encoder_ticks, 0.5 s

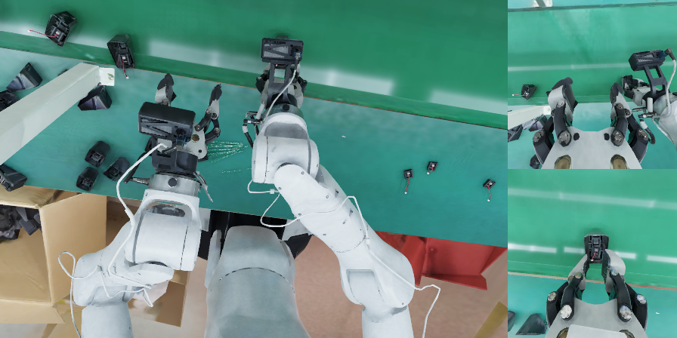R joints -37 -96 33 -55 -56 43 63, 518 47 31, 42 4 -91, 10 -99 0, 22. L joints 71 -70 -71 -117 77 25 -71, 501 199 202, 76 -2 -64, -3 -100 1, 64. Camera 701 138 765, -51 -9 -85, 17 -99 1
1626,955,2422,1423,1407,2541,2767,22,2856,1251,1245,713,2923,2331,1240,64

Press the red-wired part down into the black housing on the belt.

1606,1068,2394,1125,1280,2640,2957,45,2856,1251,1245,713,2923,2331,1240,64
